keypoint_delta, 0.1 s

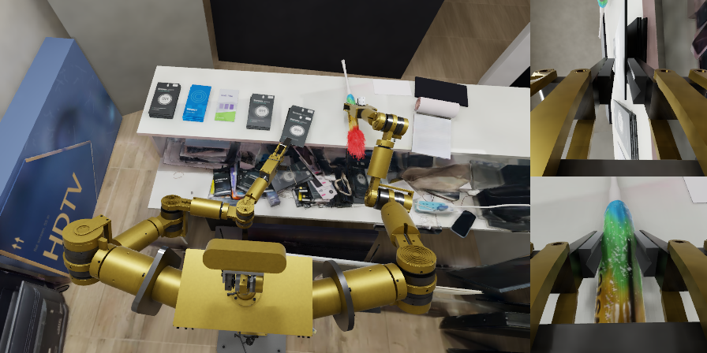R 420 1110 939, 3 66 75, 100 0 -3, 32. L 115 1095 716, 44 24 87, -8 97 -22, 15. Camera 1464, 2 89 45, 100 -2 0

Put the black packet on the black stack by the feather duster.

R500504500470500501530500499 L502489509495537484500516500
